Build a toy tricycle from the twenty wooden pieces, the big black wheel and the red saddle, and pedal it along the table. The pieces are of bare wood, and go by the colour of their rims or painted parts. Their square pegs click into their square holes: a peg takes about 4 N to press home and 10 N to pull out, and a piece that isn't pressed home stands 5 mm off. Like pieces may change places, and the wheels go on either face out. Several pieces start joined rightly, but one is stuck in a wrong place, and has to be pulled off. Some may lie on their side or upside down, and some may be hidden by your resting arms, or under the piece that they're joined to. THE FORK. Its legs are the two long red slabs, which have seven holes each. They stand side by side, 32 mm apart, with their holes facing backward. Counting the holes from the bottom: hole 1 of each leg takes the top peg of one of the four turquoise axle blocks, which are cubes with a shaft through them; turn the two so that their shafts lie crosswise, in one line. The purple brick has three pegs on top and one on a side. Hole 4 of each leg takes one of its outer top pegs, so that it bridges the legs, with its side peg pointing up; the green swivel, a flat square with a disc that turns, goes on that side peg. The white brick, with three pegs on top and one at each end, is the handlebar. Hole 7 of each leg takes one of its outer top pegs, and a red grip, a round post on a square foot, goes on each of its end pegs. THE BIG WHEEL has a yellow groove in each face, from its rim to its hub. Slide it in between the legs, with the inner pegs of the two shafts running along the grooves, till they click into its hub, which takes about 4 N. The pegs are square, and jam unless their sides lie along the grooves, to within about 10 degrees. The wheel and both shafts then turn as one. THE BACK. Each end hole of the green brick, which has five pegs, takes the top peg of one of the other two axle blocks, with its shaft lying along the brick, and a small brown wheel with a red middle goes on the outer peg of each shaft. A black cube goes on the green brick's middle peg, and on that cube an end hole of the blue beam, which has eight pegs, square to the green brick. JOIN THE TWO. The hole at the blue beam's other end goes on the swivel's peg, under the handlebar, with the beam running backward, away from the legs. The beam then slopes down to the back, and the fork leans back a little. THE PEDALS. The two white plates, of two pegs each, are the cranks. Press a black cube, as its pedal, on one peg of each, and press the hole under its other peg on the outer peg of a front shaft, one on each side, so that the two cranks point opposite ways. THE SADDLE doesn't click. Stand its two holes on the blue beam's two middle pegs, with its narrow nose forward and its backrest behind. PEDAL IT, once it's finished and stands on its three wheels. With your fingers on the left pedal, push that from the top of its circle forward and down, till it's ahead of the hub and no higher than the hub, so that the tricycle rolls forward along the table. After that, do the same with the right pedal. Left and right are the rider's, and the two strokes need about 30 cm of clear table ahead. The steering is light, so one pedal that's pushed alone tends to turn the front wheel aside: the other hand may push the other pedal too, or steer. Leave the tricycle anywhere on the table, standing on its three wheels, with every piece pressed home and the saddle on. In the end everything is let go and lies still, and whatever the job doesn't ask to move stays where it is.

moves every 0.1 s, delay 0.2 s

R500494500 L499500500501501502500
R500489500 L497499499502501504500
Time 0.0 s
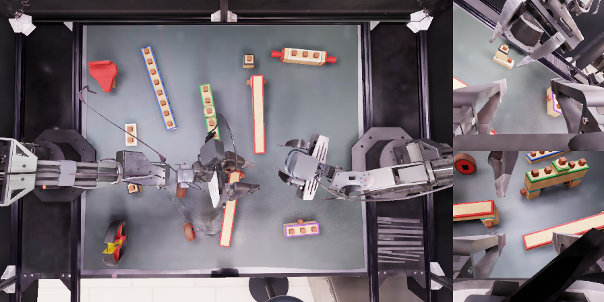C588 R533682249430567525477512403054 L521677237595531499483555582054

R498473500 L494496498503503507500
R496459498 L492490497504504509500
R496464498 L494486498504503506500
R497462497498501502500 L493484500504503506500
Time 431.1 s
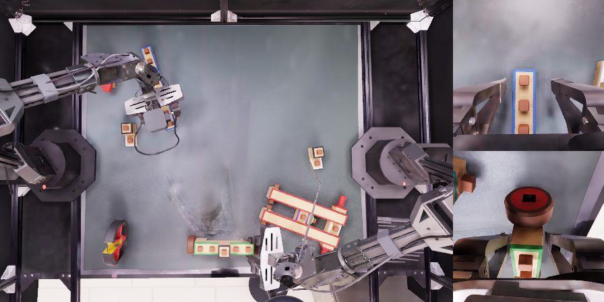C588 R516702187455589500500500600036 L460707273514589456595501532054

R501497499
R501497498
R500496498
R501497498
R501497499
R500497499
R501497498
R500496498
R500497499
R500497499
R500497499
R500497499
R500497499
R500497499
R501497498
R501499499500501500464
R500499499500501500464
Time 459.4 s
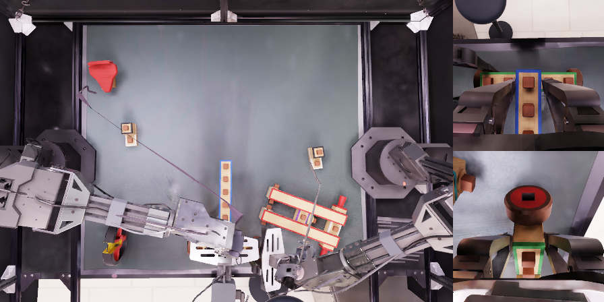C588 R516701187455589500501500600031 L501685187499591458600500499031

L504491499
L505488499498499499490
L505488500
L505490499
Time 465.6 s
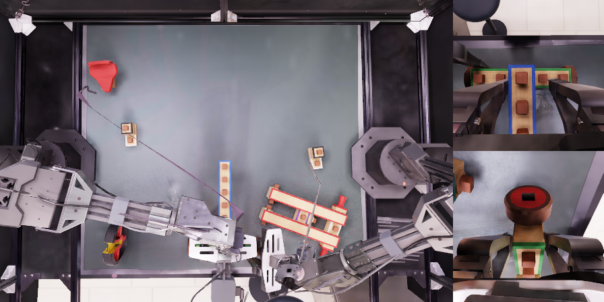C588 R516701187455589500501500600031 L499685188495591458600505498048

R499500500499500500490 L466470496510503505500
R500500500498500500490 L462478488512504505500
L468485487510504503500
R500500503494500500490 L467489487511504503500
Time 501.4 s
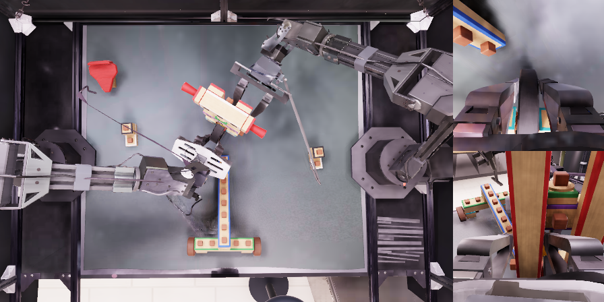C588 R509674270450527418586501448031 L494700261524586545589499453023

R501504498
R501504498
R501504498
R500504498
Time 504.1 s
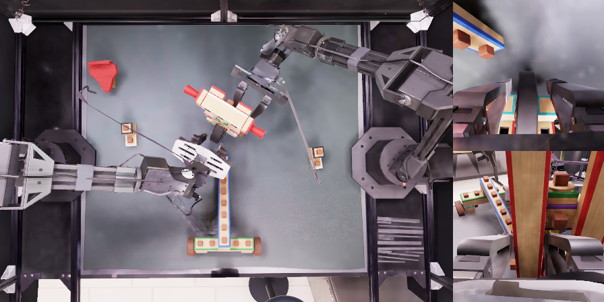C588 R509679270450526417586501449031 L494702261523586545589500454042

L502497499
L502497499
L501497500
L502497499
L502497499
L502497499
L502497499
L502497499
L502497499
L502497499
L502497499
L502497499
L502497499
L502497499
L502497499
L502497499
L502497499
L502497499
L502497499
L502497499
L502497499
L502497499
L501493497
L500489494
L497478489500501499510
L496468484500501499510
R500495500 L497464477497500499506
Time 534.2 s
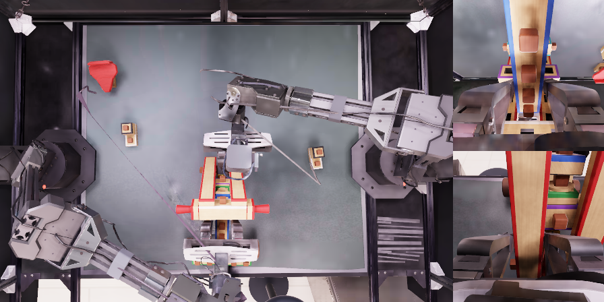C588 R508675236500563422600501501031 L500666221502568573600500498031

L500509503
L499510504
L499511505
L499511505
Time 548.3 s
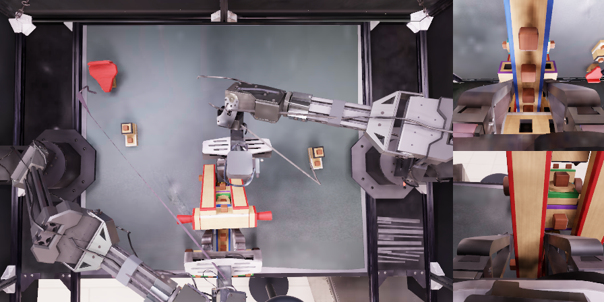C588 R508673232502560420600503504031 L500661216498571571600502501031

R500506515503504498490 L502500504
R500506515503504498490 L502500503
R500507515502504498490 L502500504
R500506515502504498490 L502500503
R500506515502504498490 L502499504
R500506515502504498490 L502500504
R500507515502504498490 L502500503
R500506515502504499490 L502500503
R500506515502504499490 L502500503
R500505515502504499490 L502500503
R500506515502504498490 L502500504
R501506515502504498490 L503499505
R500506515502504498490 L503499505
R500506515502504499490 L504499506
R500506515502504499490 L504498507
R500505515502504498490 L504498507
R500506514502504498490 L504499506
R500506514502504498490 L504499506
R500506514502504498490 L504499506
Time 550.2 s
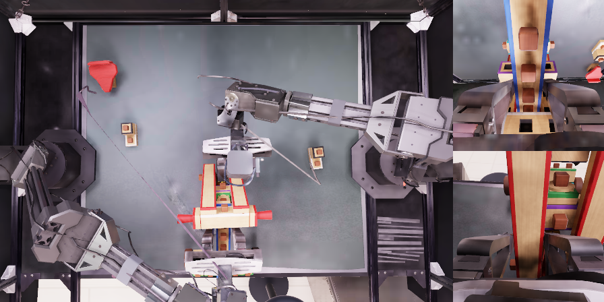C588 R508673232502560420600503504031 L500661216498571571600502501031

R500505514502504498490 L504499506
R500505514502504498490 L504499507
R500506514502504498490 L503499505
R500507514502504498490 L503499506
R500507513502504498490 L503499506
R500506514503504498490 L503499505
R500506514502504498490 L502499505
R500506513502504498490 L502499506
R499505514502504498490 L503499505
R500506513502504498490 L502499505
R500506513502504498490 L502499505
R500506513502504498490 L502499505
R499506513502504498490 L502499505
R499506513502504498490 L502498505
R500506513502504498490 L502499505
R499506513502504498490 L502499504
R499506513502504498490 L501498503
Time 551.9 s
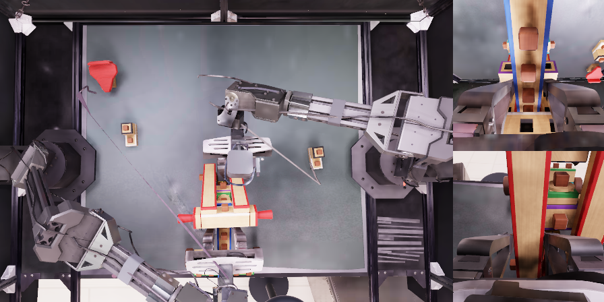C588 R508673232502560420600503505031 L501661216498571571600502501031

R499506513502504498490 L501499503
R499506512502504499490 L501499502
R499506513502504498490 L501499502
R499506512502504498490 L501499503
R500506512502504498490 L501501502
R500505512502504498490 L500503503
R500506512502504498490 L500505502
R499505512502504499490 L498507502
R500504509501503499490 L496506501
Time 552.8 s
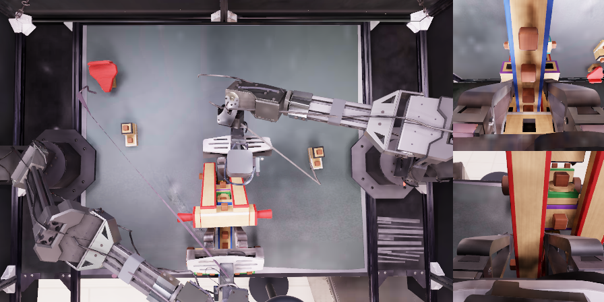C588 R508674233501561421600503504031 L501662217498571571600502501031

R501504507501502498490 L496504502
R501504507 L496501503
R501503507 L497500503
R501503507 L497500504
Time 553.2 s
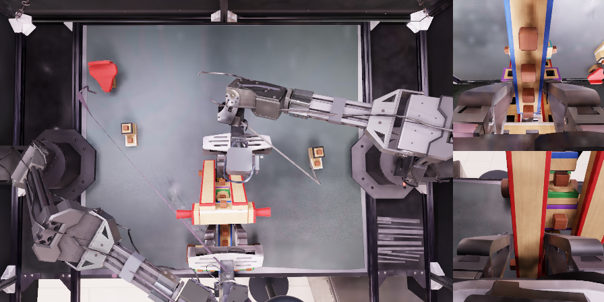C588 R508674234500562421600503503031 L501665217498570572600502501031

R500503507 L497501505
R500503505 L497503505
R500503505 L497503505
R500502504 L497502505
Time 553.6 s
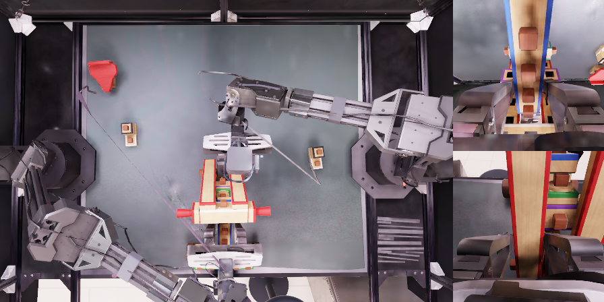C588 R508674235500562422600502502031 L501666218499570572600502500031

R500503503 L498501504
R500502503 L498501504
R500502503 L498501504
R500502502 L498501504
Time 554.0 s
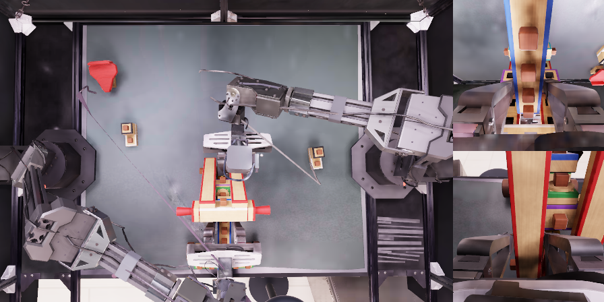C588 R508675235500562422600502502031 L501666218499570572600501500031

R500502503 L498501504
R500502501 L498501504
R500502501 L498500504
R500502501 L498500504
L498500504
L498500503
L498500503
L498500503
L498500503
L498500503
L498500503
L499500502
hold
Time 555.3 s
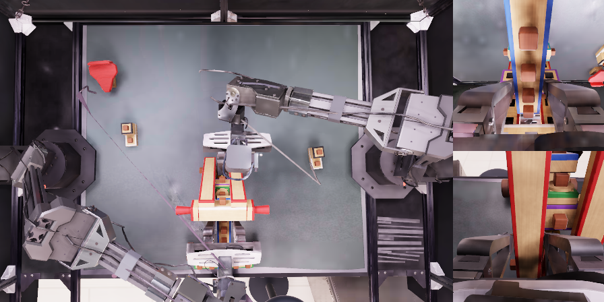C588 R508675236500562422600501501031 L501667218498570571600501501031

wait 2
L499500501
L498500501
L497500500
L497501499
L497501499
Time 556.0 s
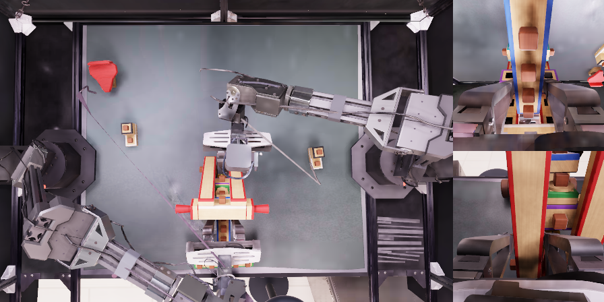C588 R508675236500562422600501500031 L500667219498571571600502502031

L497500498
L496500496
L496500496
L497501496
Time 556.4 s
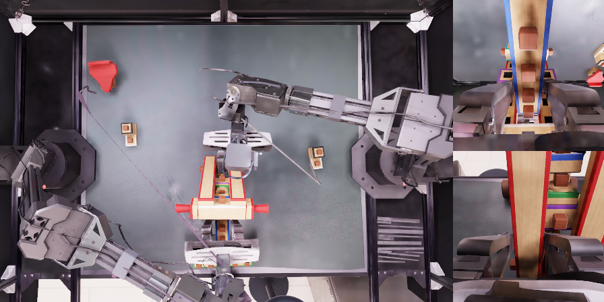C588 R508675236499562422600501500031 L499667219498571571600501502031

L498501496
L499501496
L499501495
L499501495
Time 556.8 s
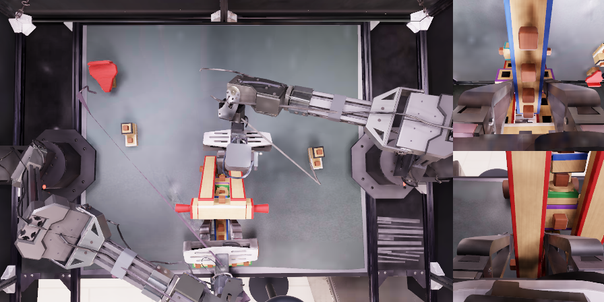C588 R508675236500562422600501500031 L499667219497571571600501502031

L499501496
L499501496
L499501496
L499501496
L499500495
L499501496
L499501496
L499501496
L499500495
L499501495
L499501495
L499501496
L499501495
L499501496
L499500496
L499500496
L499500496
L500501496
L499501497
L499501497
L502500497
L504501498
L506500499
R500500502 L507502500
R500500504 L508504501
R500500504 L509505501
R499500504 L509505501
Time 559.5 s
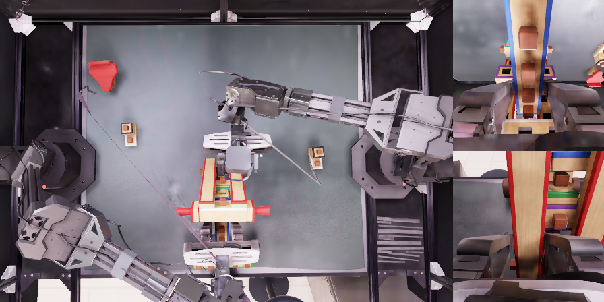C588 R508675235501562422600501501031 L500666219498571570600501502031

R500500504 L509505501
R499500504 L507505501
R499500503 L505505500
R500500503 L503504499
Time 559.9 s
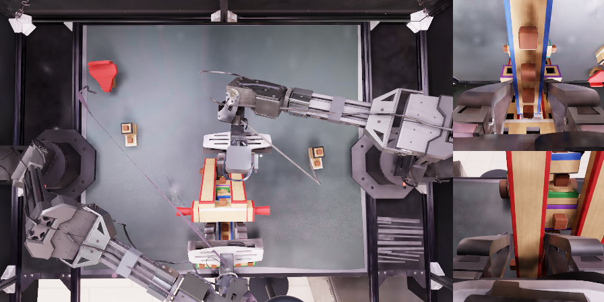C588 R508675235501562422600501501031 L501666220498571570600501502031

R500500503 L503504498
R500500503 L503505498
R499500504 L503505499
R500500503 L503506499
R500500503 L503506499
R500500503 L503505499
R500500503 L503506499
R500500503 L503505499
R499500503 L503506499
R500500503 L503505499
R500500503 L503505499
R500500503 L503505499
R500500503 L503506499
R500500503 L503506499
R500500503 L503505499
R500500502 L503505499
R500500503 L503505499
L503505499
L503505499
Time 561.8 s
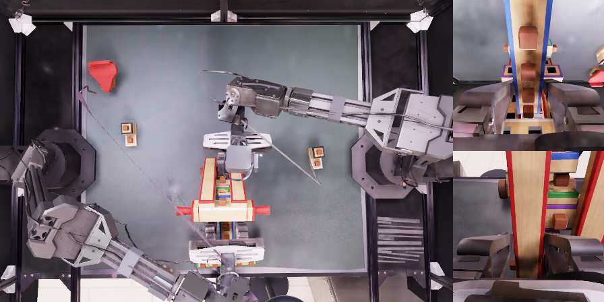C588 R508675235500562422600501501031 L502665220498571570600501502031

L503505499
L503505499
L502504499
L500502499
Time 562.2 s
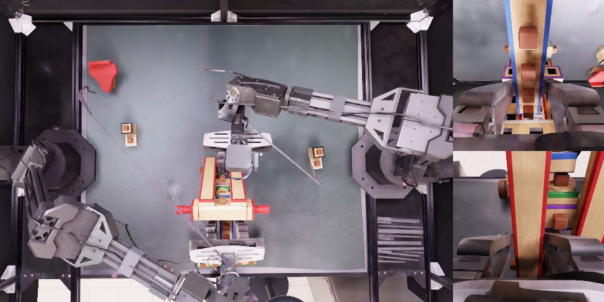C588 R508675236500562422600501501031 L502666220498571570600501502031

L498503500
L496503500
L495500500
L493500499
R500500498 L493499499
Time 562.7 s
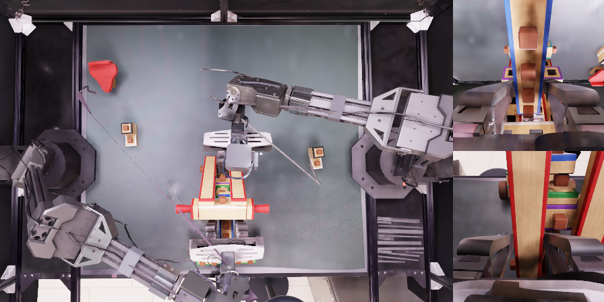C588 R508675236500562422600501500031 L502667221498570571600502502031

R500499498 L492499499
R500499498 L492498500
R500499497 L494499499
R500499497 L496499497
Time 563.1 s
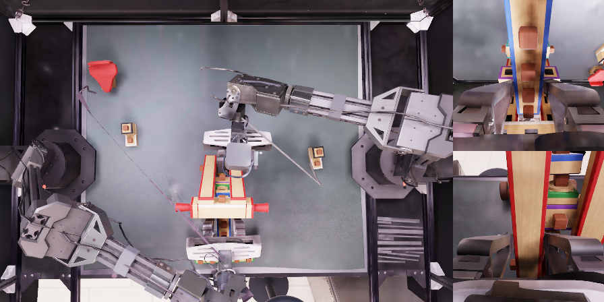C588 R508675237499562422600501500031 L500667221497570571600501502031

R500499497 L497499497
R500499497 L497499497
R500499498 L497499497
R500499497 L497500497
R500499498 L497499497
R500499498 L497499497
L496499497
R500499498 L497500497
R500499498 L497499497
R500499497 L497499497
R500500498 L497499497
R500499498 L497499497
R500499498 L497499497
R500499498 L497499497
R500499497 L497499497
R500499498 L497499497
R500499498 L497499497
R500500498 L497500497
L497499497
L497499497
L497499497
L497500497
L497499497
L497499498
L499500500
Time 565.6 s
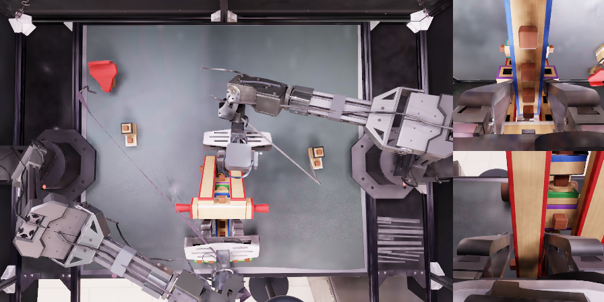C588 R508675236500562422600501500031 L500666221498570571600501502031

L501500500
L502500500
L504500501
L505502501
R499501503 L507503503
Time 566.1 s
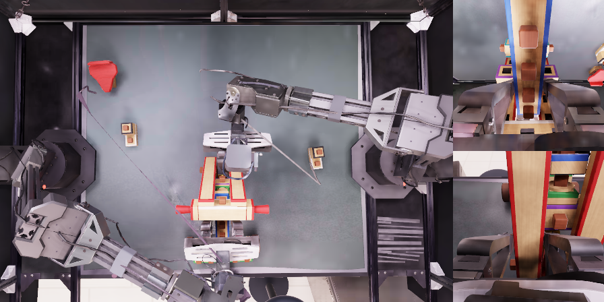C588 R508675236500562421600501501031 L500666221498571571600501502031

R499501503 L508503504
R499501504 L508504505
R499500503 L506504504
R499500503 L505504504
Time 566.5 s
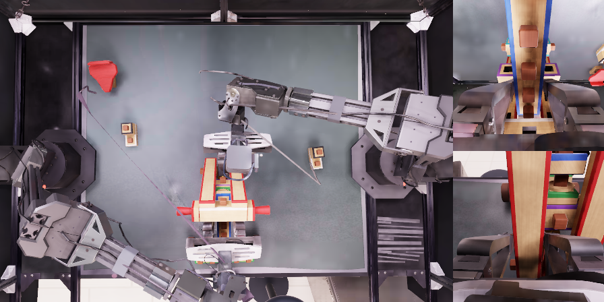C588 R508675235501562421600501502031 L501665221498571570600501502031

R499500503 L505504504
R498501503 L505504504
R498500503 L505503504
R498499503 L504503504
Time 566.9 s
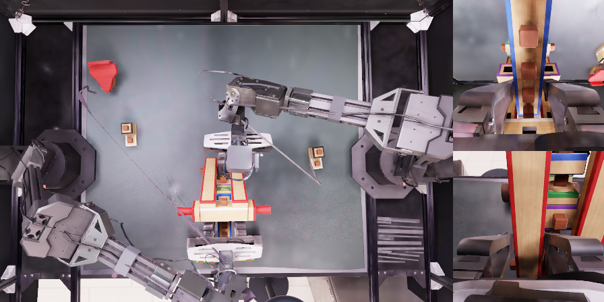C588 R508675235501562422600501502031 L501666221498571570600501502031

R498499503 L504504503
R498499502 L504503503
R498499503 L504503503
R498499503 L504503503
R498499503 L504503503
R498499502 L502504501
R498499503 L501504498
R498499502 L499504496
R498499502 L497504493
R498499502 L497504493
R499500502 L496505491
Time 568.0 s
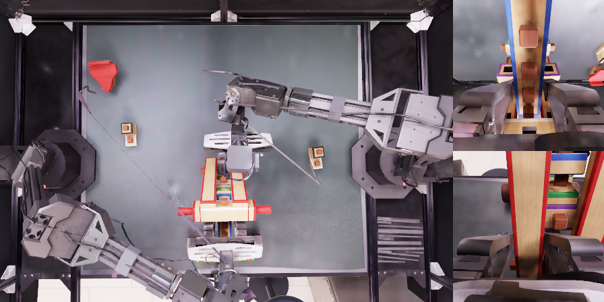C588 R508675235501562422600501502031 L501666221497571570600502502031

R499500503 L495505490
R500500503 L495504490
R500500502 L494504489
R500500503 L493505488
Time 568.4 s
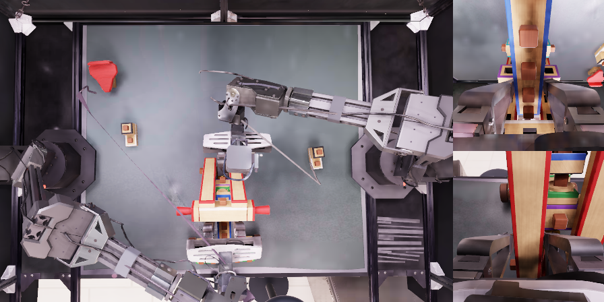C588 R508675235500562422600501502031 L500666220497571571600501503031

R500500503 L494504488
R500500503 L494504490
R500500503 L495504491
R500500503 L495503491
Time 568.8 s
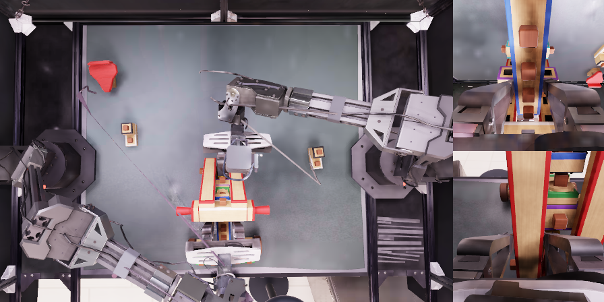C588 R508675235500562421600501501031 L500666219498571571600500503031

R500500503 L495503491
R500500503 L495503491
R500500502 L495503492
R500500502 L496503492
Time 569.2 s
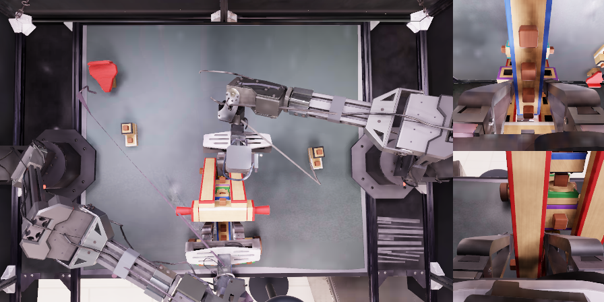C588 R508675235500562421600501501031 L500666219498571571600500503031

R500500503 L497502494
R500500503 L498502496
L498501498
R500501502 L498502498
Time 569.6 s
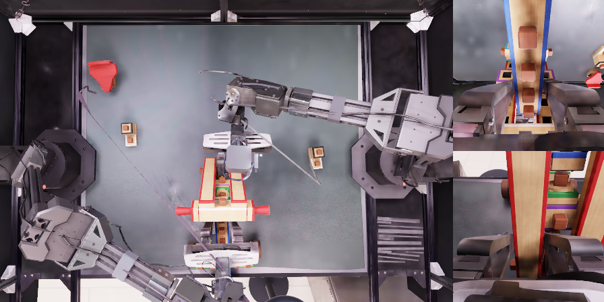C588 R508675235500562421600501501031 L499667218498571571600500503031

R500500502 L498501498
L498502498
L498502497
L498501498
L498502498
L498501497
L499501497
L498501497
L498500497
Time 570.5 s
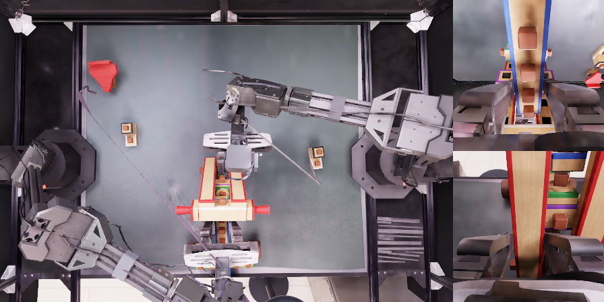C588 R508675236500562421600501501031 L499667218498570571600500503031

L499501497
L499501497
L499500498
L499500497
L499501497
L501502498
L503502498
L505503498
L507504499
L508505500
L509505501
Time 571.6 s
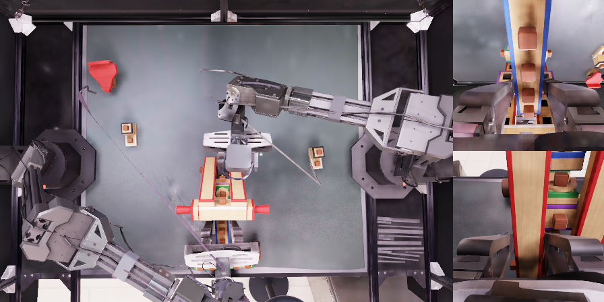C588 R508675236500562422600501501031 L499667217498571571600501502031

L510506503
L510506504
L509505504
L506504505
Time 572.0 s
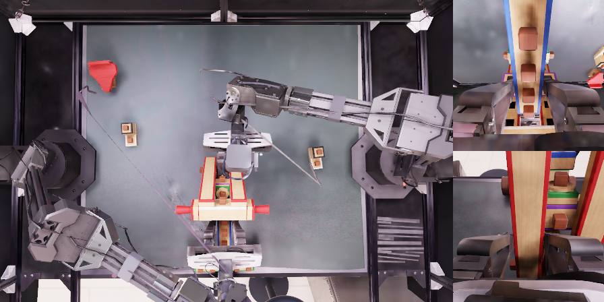C588 R508675236500562422600501501031 L501668216498571570600502501031

L505504506
L505504506
L505504506
L504504505
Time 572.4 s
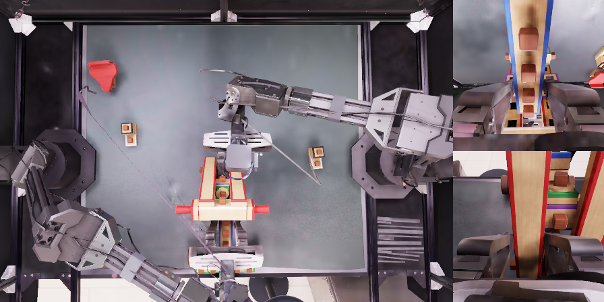C588 R508675236500562422600501501031 L502668216498571570600502501031

L504504506
L505505506
L505504506
L504504506
L505504506
L505504506
L505505506
L504504506
L504504506
L504504506
L504504506
L504504506
L504505506
L504504506
L504504506
L504504506
L504504506
L504504506
L504504506
L502503506
L500502506
L498500506
L496497504
L495494503
L494492503
L493492502
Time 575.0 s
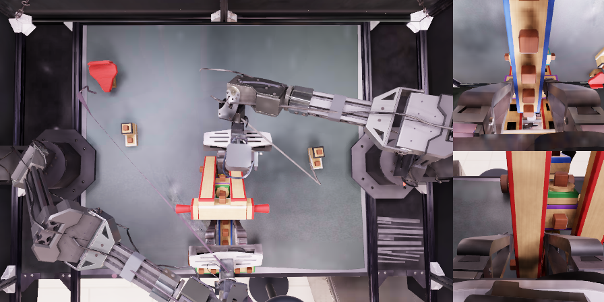C588 R508675236500562422600501500031 L501669216498571571600502501031

L492490501
R501501497 L495490501
R500500497 L497490501
L498491501
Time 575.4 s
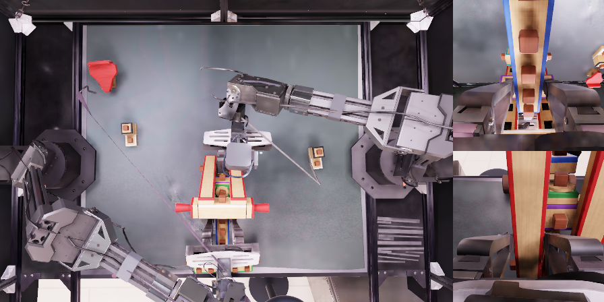C588 R508675237500562422600501500031 L500669217497570571600503502031

L498491502
R500500498 L498491501
L500492501
L500493502
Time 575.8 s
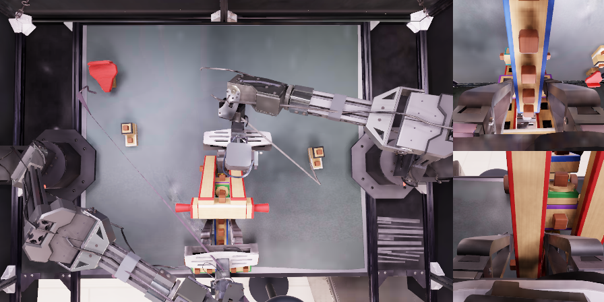C588 R508675237499562422600501500031 L499668217497570571600503502031

L500492502
L500493502
L500493502
L500492502
L500493502
L501496503
R500500504 L501498502
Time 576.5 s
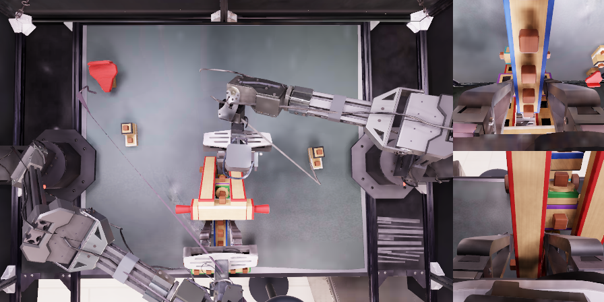C588 R508675236500562422600501501031 L499668216497570571600503501031

R500500504 L501500502
R500500504 L501499502
R500501504
R500500504
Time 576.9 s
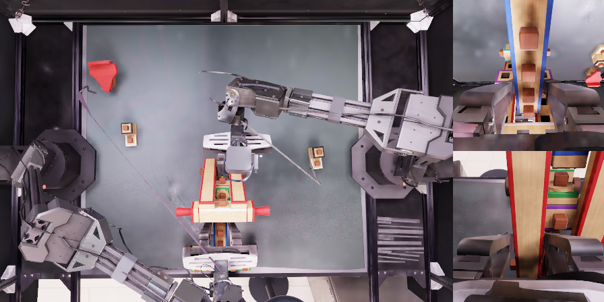C588 R508675235501562422600501502031 L499666216498571571600502501031

R500501504
R500500503
R500500503
R500500503
R500500502
R500500502
R500500502
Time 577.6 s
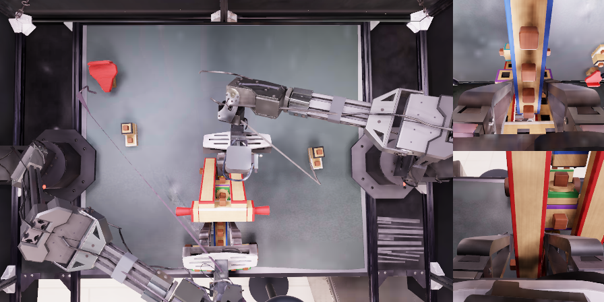C588 R508675235500562422600501501031 L499666217498571571600502502031

R501500502 L502502501
R500500502 L504503502
R500500502 L506504504
R500500502 L507505504
R500500502 L508506504
R500500503 L508508503
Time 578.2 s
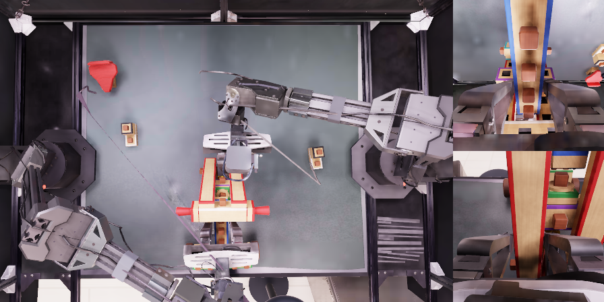C588 R508675235500562422600501501031 L499666218498571571600501502031

R500500502 L508510503
R500500502 L508512502
R500500502 L506511500
R500500503 L505510500
